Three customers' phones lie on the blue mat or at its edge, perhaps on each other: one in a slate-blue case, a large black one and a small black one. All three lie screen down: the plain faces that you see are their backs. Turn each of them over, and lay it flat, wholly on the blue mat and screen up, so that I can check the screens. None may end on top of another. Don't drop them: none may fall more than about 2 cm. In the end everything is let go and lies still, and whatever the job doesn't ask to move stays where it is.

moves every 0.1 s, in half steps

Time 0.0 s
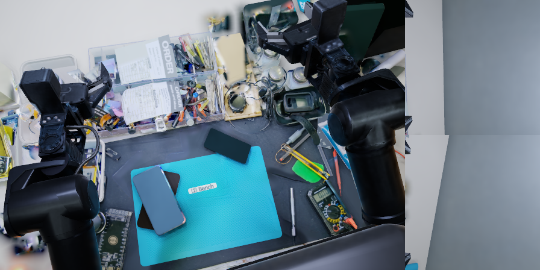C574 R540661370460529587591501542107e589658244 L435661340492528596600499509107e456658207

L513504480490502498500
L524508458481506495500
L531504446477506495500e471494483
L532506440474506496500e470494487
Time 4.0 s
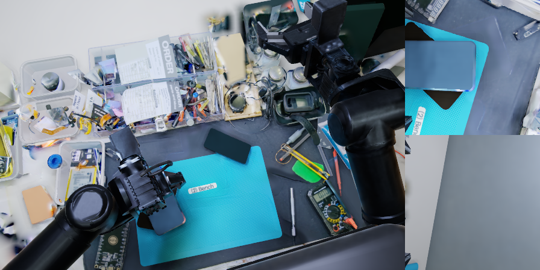C574 R540661370460529587591501542107e589658244 L473709276501600500589499546107e419639214

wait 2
L491522510
L485542521500504500500
Re529494509 L490550516
Re539492511 L496550509
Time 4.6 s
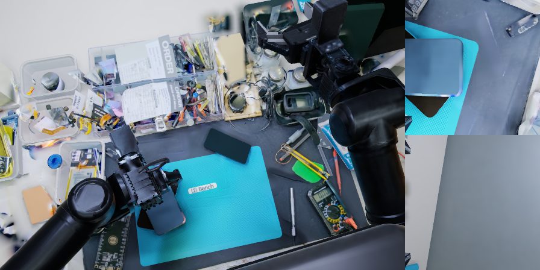C574 R540661370460528587591501541107e591657244 L471717279501600500590499544107e420639216

L500542502e504500517
L500530500e500496516
R496504483492494506500 L498514500500502502460
R496506464485490511500e546490496 L498504500500500502460
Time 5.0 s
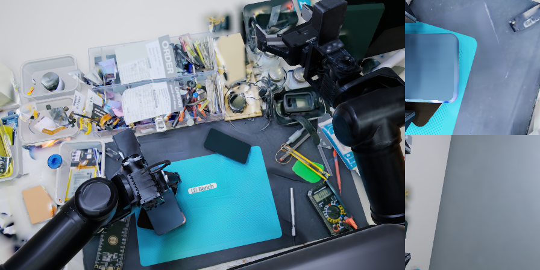C574 R538661367456530584589506545107e594657244 L471722279500600500590500544089e421639218

R505508450481486512500e556490490 L502500500500500500461
R510512441478482513500 L502500500500500500480
R509512436476482515500 L502486500500500500480
R507514436474482514500 L502472500500500500480e486484507
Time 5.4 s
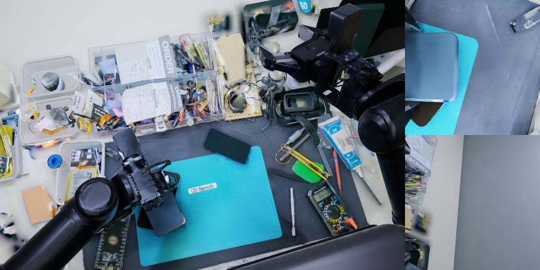C574 R538664354440538571580524555107e601656241 L471721279500600499590500545079e420639218

R504512437474482514500 L505456505506502491490e473474500
R504512439476482517500e538490488 L504450507510506484490
R502510439476482517500e540488489 L508450508514506476490
R504518437474482513500 L511450513517506471490
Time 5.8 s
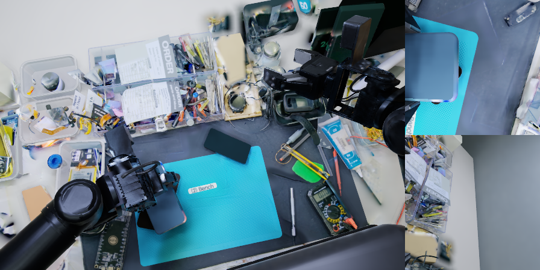C574 R536666341426540553567545559107e605654239 L473711280515599507590484541079e414633215

R500516436474482514500 L512454509516506467490
R498516438474482514500 L514456511516506467490
R498516438474482514500 L516458512515506469490
R496516437474480514500 L518458512515506469490
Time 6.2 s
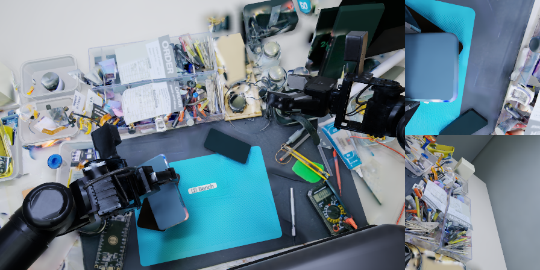C574 R534668327414538534551564558107e607654237 L477702283539590517584457533079e409628211

R494516439474480514500 L520460513515508469490
R491516440474482514500 L522462513515508469490
R487516440474482514500e533486501 L521464515515506469490
R486518437474480516500e536484506 L521466515515504469490
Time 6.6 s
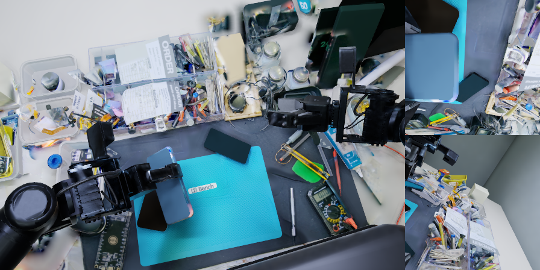C574 R531670315406530515533579551107e610652237 L483694286561575524572434522079e407626209

R484524435474478514500 L523468516515506469490
R480522436472478514500 L525468516515506469490
R473520438472478514500 L530468519515506469490
R470516444474480514500e515490522 L533470518516506467490
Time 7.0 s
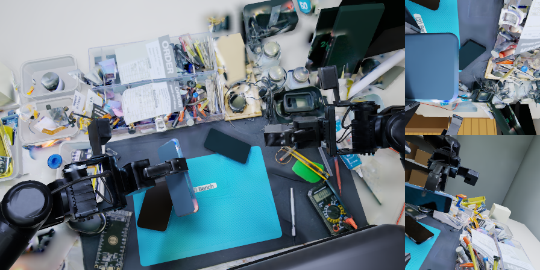C574 R525674302402518495515591538107e611652239 L488687289578555529555417510079e408627209

R465516447474478514500e514490528 L533472518514506466490
R467524449474478514500 L533474518514506468490
R461520456474480514500 L537474519515506469490
R461518466477482511500 L533476518513506470490e528532511
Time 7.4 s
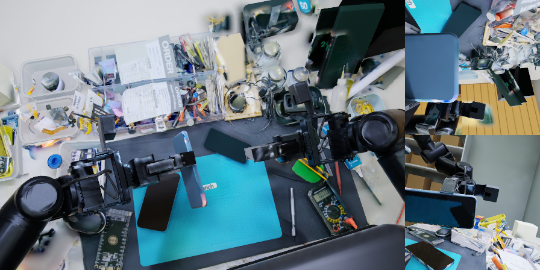C574 R517677292402504478499598522107e610652244 L495682292590532529534406498079e412632212

R470510479486486509500 L524484512509504479490e523526507
R474508488493494503500e499496520 L522486513509502479490
R476510490e504496511 L526486512509502478490
R484512490 L526488510508502481490
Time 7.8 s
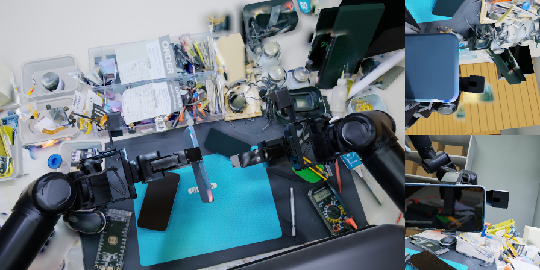C574 R511679289403499474495598517107e607652247 L500680295594516529520402491079e417636214

R491508494 L517492506507502487490
R499504498 L513494505505502489490
R502504500 L515494508505502489490
R504504501 L517494506505502489490
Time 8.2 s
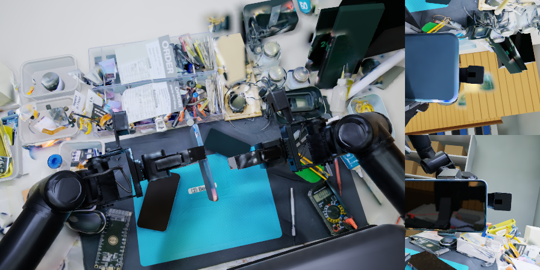C574 R510679288403499474495598517107e607652247 L503679295596507527511402487079e419638216

R504502501 L517494506505502489490
R504502501 L515494506507502489490
R504502501e517492508 L513494507506502491490
R504502501e515492508 L507496504
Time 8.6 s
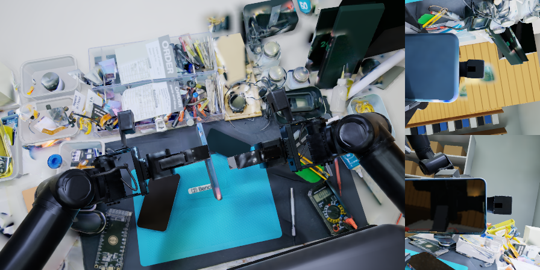C574 R510679288403499474495598517107e608652248 L505679296597501526505402483079e422640218

R504506499 L503496503
L501496502
L501496502
L502494500
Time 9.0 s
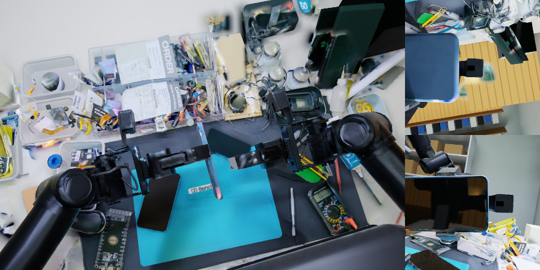C574 R510680288403500474496598517107e608652248 L505678296597500526505402483079e422640218

L502496500
hold
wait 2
R479500495
R456500488
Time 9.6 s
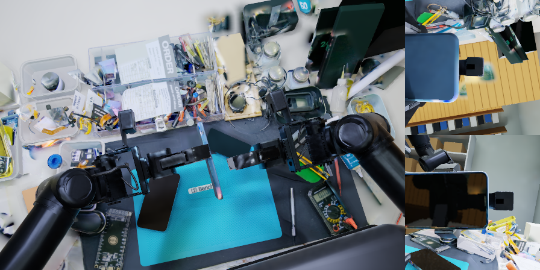C574 R508680288403501474497598517107e607652248 L506678296597500526505402483079e422640218

R450496484
R458494488
R477496495500500502460
R490496498500500502460
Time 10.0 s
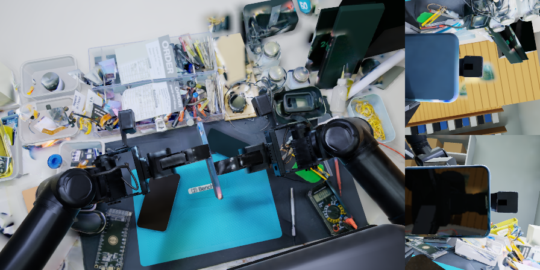C574 R501680286403500474496599517089e603654247 L506678296597500526505402483079e422640218

R498498500500500500460
R498500500500500500479
R498500500500500500480
R498500500500500500480
R498500500500500500480
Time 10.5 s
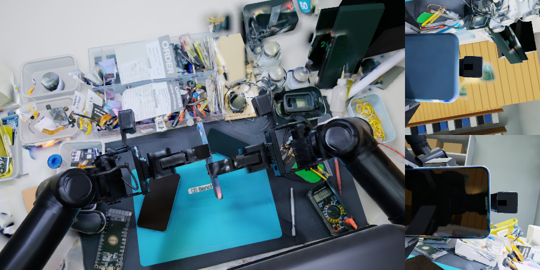C574 R501680286403500474496599517079e603654247 L506678297597500526505402483079e422640218

L500500500500500500520
L500500500500500500520
L500500500500500500516
L498504500500500502505
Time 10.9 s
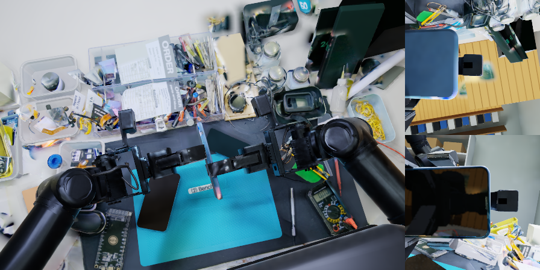C574 R501680286403501474496599517079e603654247 L506678297597500526504402483098e422640218

hold
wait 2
R518500502501500496490 L483502494499500506500
R534504504503502488490 L467504490497502512500
R545514502504504474490 L458506488497504524500
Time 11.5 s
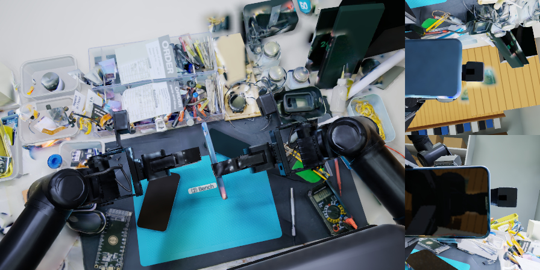C574 R505681286404507475503598517079e605653246 L502679295597507525511402485098e419638217

R542518495506504464490 L458506488498506534500
R539518491507506463490e537488482 L460502489500506537500
R536520488507506463490e541486485 L462504487498506534500
R536530480505504460490 L462508485496508534500
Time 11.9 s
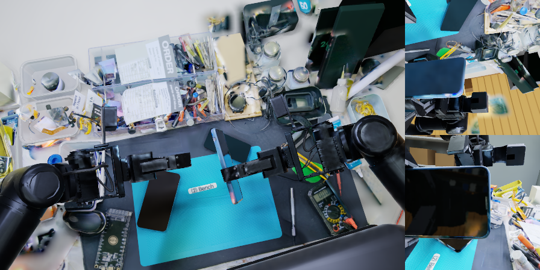C574 R512685284409535479531593521079e611651243 L493681292592533520537408486098e412631216

R528528478505504462490 L460510487498508536500
R526528477507506463490 L462512485498506536500
R523528479507506463490e533484489 L465514482498506536500
R522530476505504462490e530484497 L470518481498508536500
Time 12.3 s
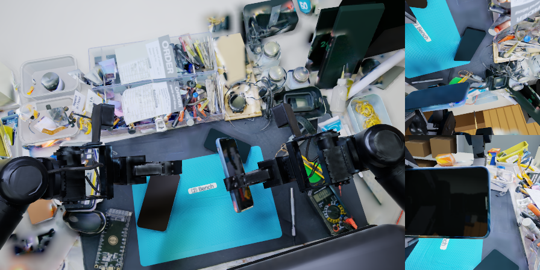C574 R517691280422561486557579523079e615650239 L485685289580558515560422486098e409626217

R522536468503502460490 L469518483496508536500
R513534470505504462490 L471522483496506534500
R513532470504502464490 L471524483498506534500
R511530472504502464490 L476528480496508536500
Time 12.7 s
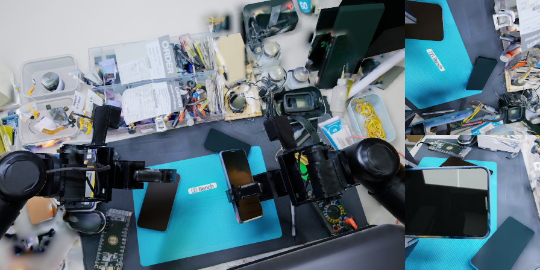C574 R522699275443582490578558523079e615650237 L478691285561578510579440485098e408624218

R508532473504504464490 L478528480496508536500e509508514
R504532472504504464490 L484530482496508534500
R504534474505504462490 L488532483496508534500
R501534478504504464490 L492534482496508534500
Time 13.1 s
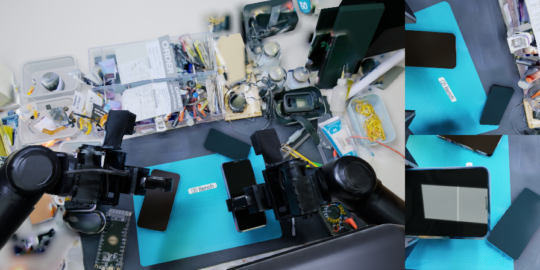C574 R524706271468595495592532521079e610652236 L473698282538593506591464482098e410626222

R500534482504504464490e470512514 L495536485496508534500
R502536484505504462490e470510522 L501540488496508536500
R503538488505502462490 L507540489496506536500
R498538491503500476490 L514534493496506528500
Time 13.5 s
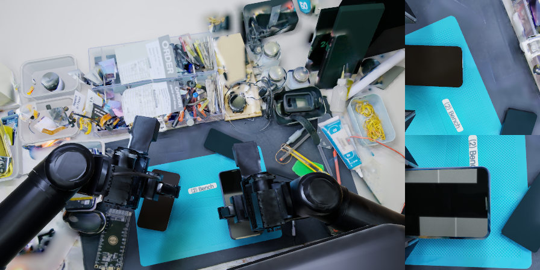C574 R524714267492600498598508518079e606654242 L473705280512599502597489478098e415629228

R509538504506496483490 L515526497495504519500
R506534501502500490490e496496526 L510518500496502516500
R500526498501500494490e498494526 L508516500497504514500
R507516504501498494490 L506510499498502508500
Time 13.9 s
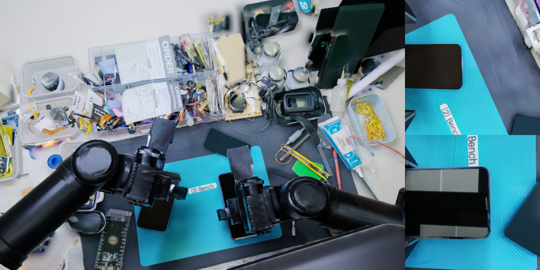C574 R524720267499600499598501519079e605653248 L474709280501600500597499476098e420632232

R505514503 L504504499
R504514501
R504516501
R502516500e504494519
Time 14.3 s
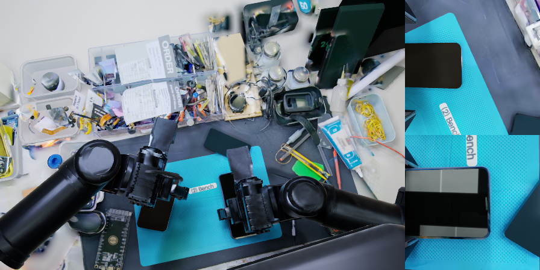C574 R524722267499600499598501519079e605653249 L475709280500600500597500476098e420632233

R502516500e505492524
R507512504 Le492488506
R507508504 Le492488506
R505504503 L496498499
